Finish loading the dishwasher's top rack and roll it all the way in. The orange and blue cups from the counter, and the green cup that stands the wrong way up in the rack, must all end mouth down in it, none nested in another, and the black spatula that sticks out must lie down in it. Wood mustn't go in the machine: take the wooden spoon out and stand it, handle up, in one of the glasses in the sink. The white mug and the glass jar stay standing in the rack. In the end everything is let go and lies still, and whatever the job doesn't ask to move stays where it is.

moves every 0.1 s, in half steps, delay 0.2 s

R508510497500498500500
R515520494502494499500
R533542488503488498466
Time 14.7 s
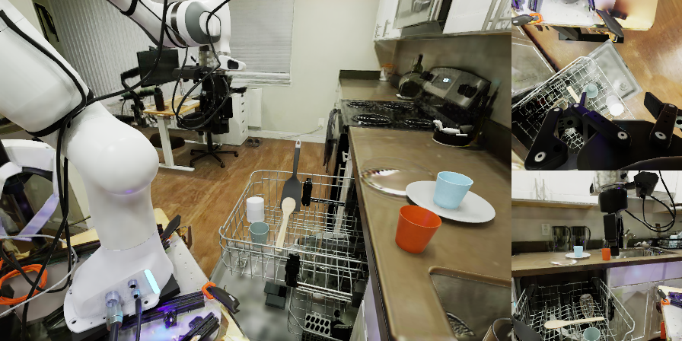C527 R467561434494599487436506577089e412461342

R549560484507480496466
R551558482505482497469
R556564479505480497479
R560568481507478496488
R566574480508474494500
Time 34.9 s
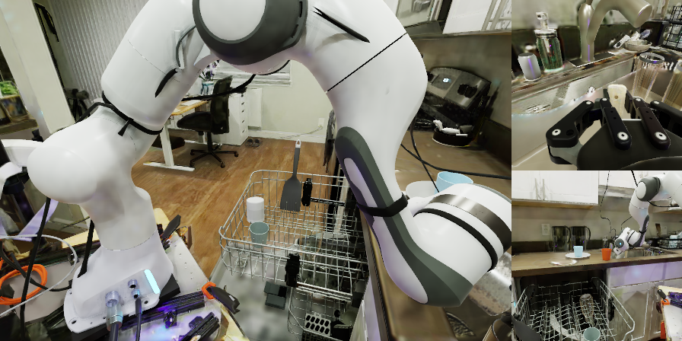C527 R617589274557523421419499441027e499494347

R493500500
R493498497
R494498499
R496498501
R496496501
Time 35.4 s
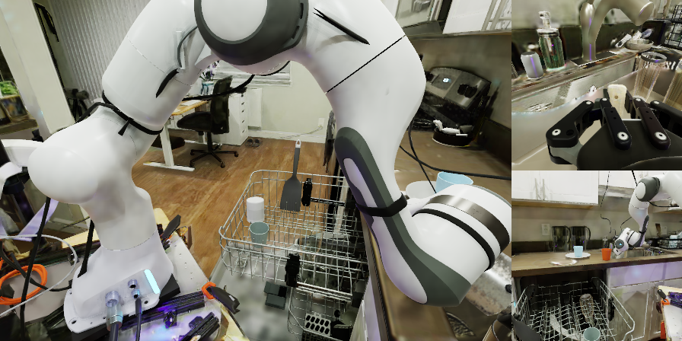C527 R617590274557523421419499441027e499494348

R498496501
R498496501
R498496501
R498496501
R498496501
R498496501
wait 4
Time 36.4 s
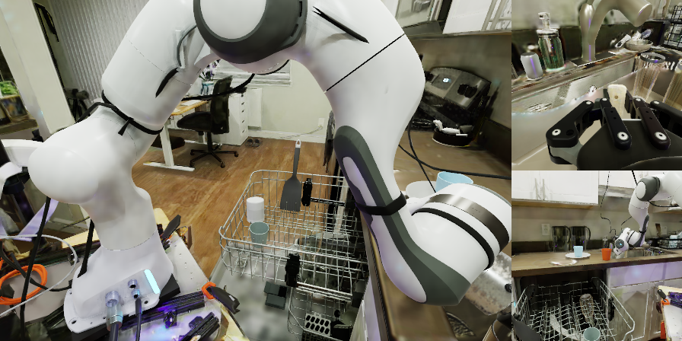C527 R617589274557523421419499441027e498494348

hold
hold
R500500500501500502523
R500500500501500502523
R500500500501500502523
R500502500501500502515
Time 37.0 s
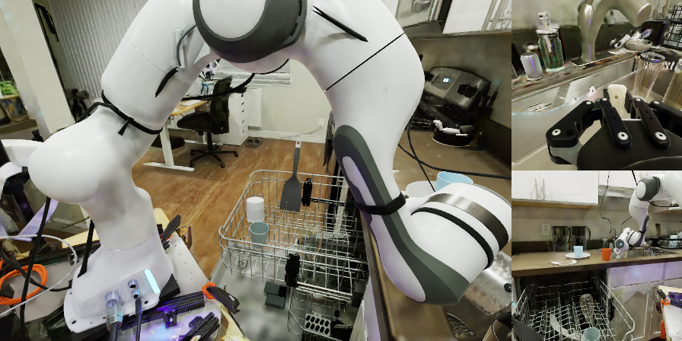C527 R616589274557523421419499441035e498493348

R494500506501500502506
R490496514
R477478530
R467460544
R458428552500502500539
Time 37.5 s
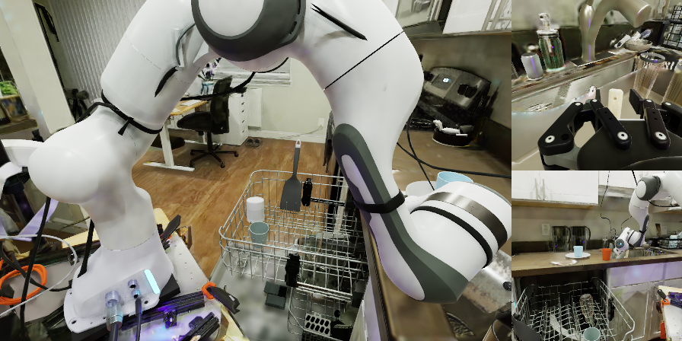C527 R616588275558524422420499441050e496491349

R452402554498502501539
R450382548501504502535
R449370542504506502526
R450386536511508502517
R451406535520510501508
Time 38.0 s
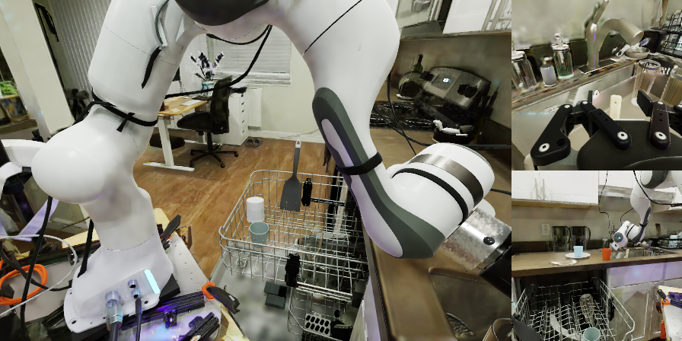C527 R611572285559523422420500440080e487481352

R454444539533512502500
R459474542544512501500
R464492546549512501500
R469498547552514499500
R471500546555514499500
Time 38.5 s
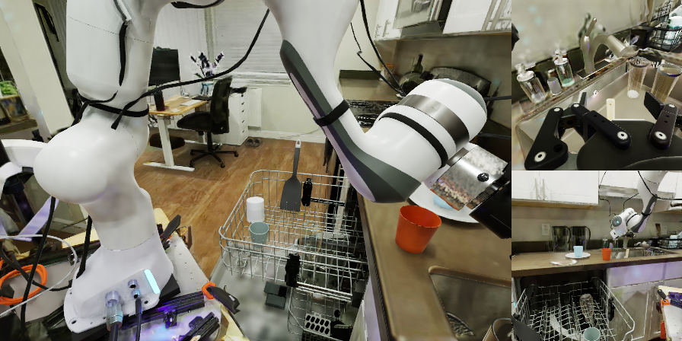C527 R604559292553537423416512448089e474470352

R473498545555512499500
R474496544555512496500
R474494544555512496500
R475494546554512495500
R475492546554512495500
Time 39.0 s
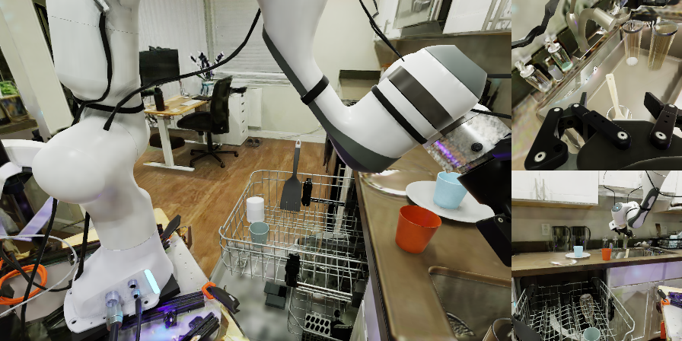C527 R598559301546560434411529464089e466466351

R478492546554512495500
R478492546554510495500
R480490545553510493500
R480490545553512493500
R480494542552512491500
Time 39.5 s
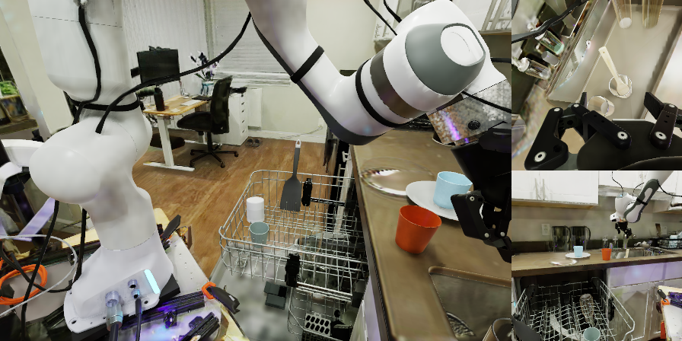C527 R592558310541579454409539485088e459463350

R482498541552512491500
R485508539551512490500
R487514535551512490500
R489518534551514490500
R491518530551514490500
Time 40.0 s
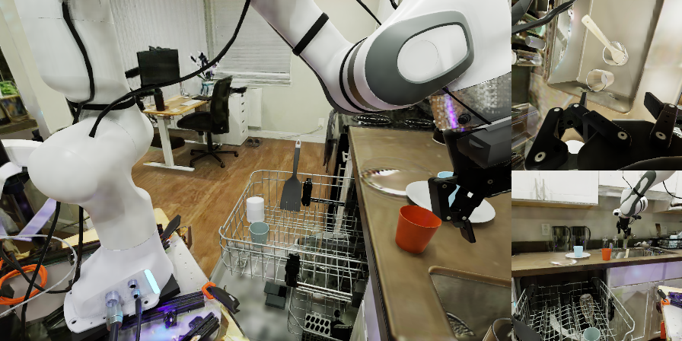C527 R587560319539590479410542509088e453461350

R493516529550514488500
R492516527548514489500
R492516527548516489500
R489516527548516489500
R487516528549516491500
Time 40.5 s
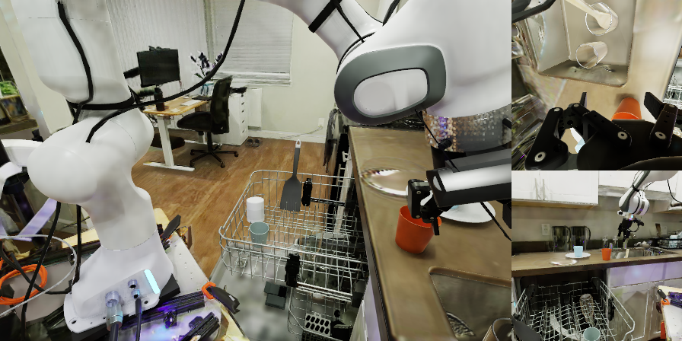C527 R583566327542591507413538532088e452461350

R486514529548514492500
R487512528549514494500
R487512528550514492500
R489512527550514492500
R490514524549516491500
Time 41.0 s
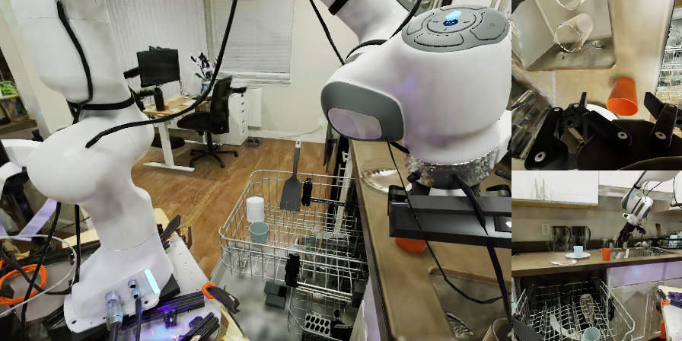C527 R578571335546583531419526552088e452461349

R493514519547516490500
R497514514540514492500
R501512509534512494500
R509508499523508494500
R514508495517506493500
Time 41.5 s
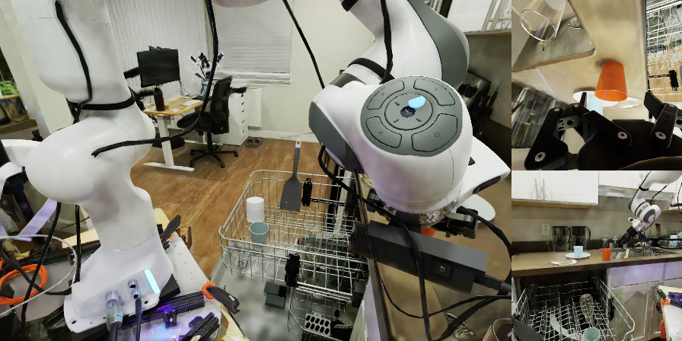C527 R574574342552570549425510565088e452461348

R515506494517506493500
R513508494517506493500
R512510492517508493500
R510510490517508493500
R512510489515506494500
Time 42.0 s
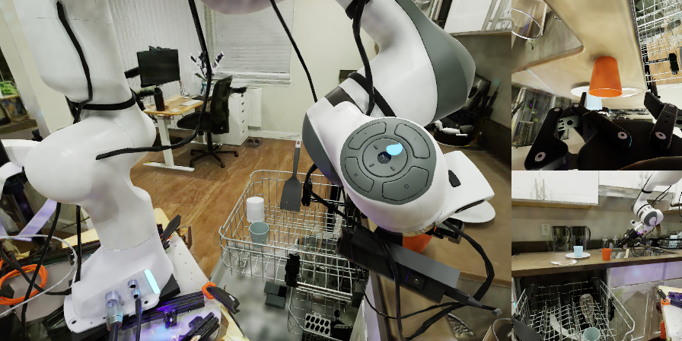C527 R572576346554563556427503568088e453461347

R514508485511504495500
R518504483506504494500
R520502479501504494500
R520500479501502494500
R520500479501502494500
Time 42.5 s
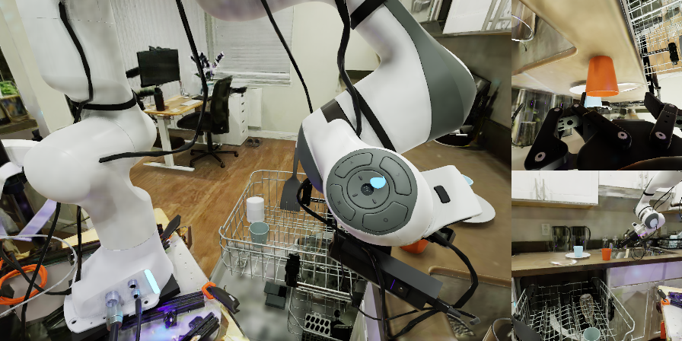C527 R571577347555559559428498570088e454462347

R520500479501502494500
R519502482
R517502486
R514502493
R508502497
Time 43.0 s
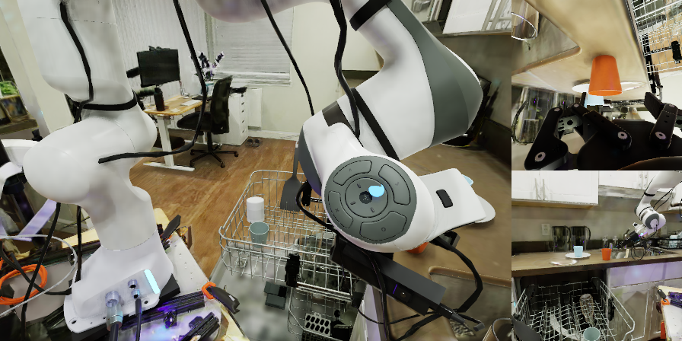C527 R573577345557557558429499570088e455462347

R504500499
hold
hold
R497498502
R497498502
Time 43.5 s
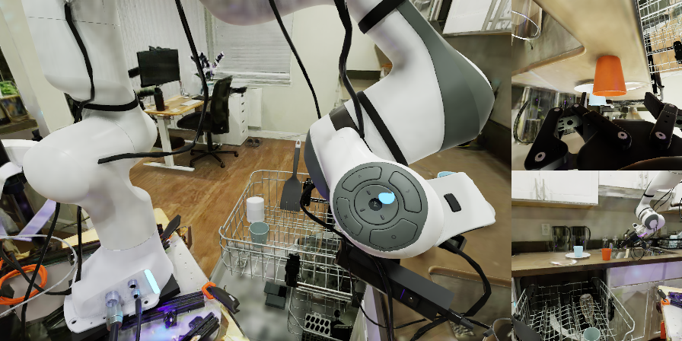C527 R574577344557557558429500570088e457463346

R497498502
R497498502
R497498502
R497498502
R497498502
R497498502
R497498502
R497498502
R497498502
R497498502
R504506509
R510512515
R529530531
R545548545
R541550535
R552562535494500502500
R561568533492502503500
R557560524491502501500
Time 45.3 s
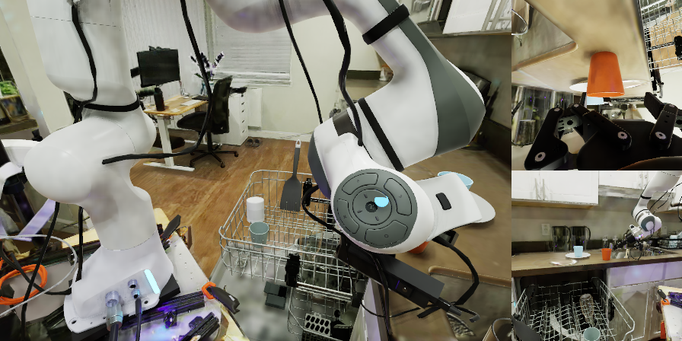C527 R578581353558555561428498570088e462464348

R557562524492502503500
R557562524492502503500
R550552517492502503500
R543546510491502501500
R533534502491502501500
